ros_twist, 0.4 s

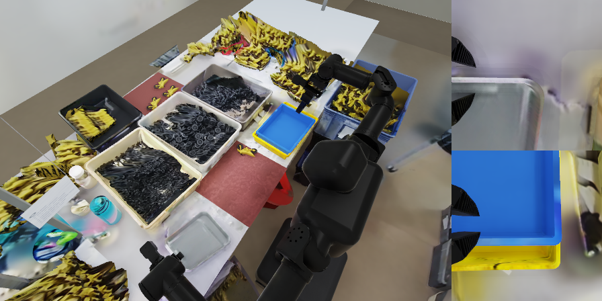R 331 -561 111, 17 5 -98, -7 -100 -6, 19. L 403 472 19, 20 -30 -93, -20 -95 26, 31. Camera 116 506 1132, 33 -46 -82, -82 -58 0

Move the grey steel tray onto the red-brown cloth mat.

right_twist: {linear: {x: 0.008, y: 0.227, z: 0.082}, angular: {x: 0.29, y: -0.19, z: 0.05}}
right_gripper: {position: 0.029}
left_twist: {linear: {x: 0.001, y: -0.005, z: -0.006}, angular: {x: 0.00, y: 0.00, z: 0.00}}
left_gripper: {position: 0.000}
